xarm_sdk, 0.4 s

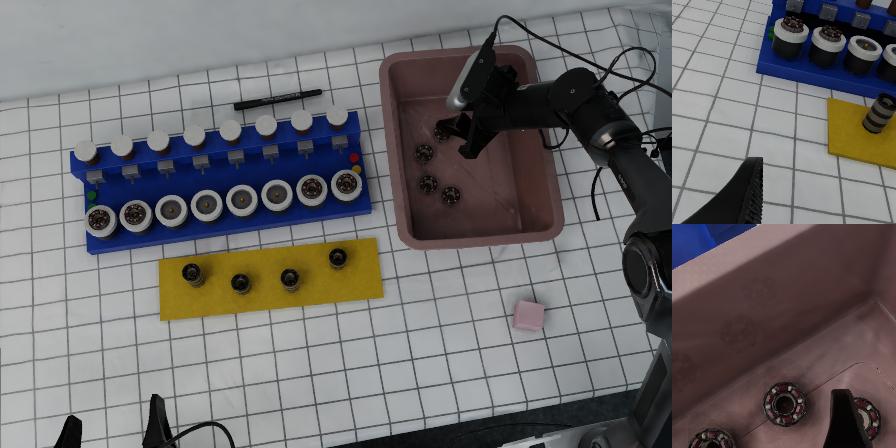R 498 -214 77, 41 50 -76, 78 -63 0, 34. L 172 288 144, 93 -8 -37, 0 -98 21, 100. Camera 99 40 953, 29 -6 -95, -21 -98 0
right.set_servo_cartesian([497.6, -214.0, 76.8, 179.8, -40.7, 51.0])
right.set_gripper_position(287)
left.set_servo_cartesian([171.9, 287.9, 144.3, 150.8, -64.9, 27.0])
left.set_gripper_position(850)

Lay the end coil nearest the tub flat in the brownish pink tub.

right.set_servo_cartesian([464.7, -130.7, 139.9, 181.3, -30.1, 41.0])
right.set_gripper_position(320)
left.set_servo_cartesian([171.9, 287.9, 144.4, 150.8, -64.9, 27.1])
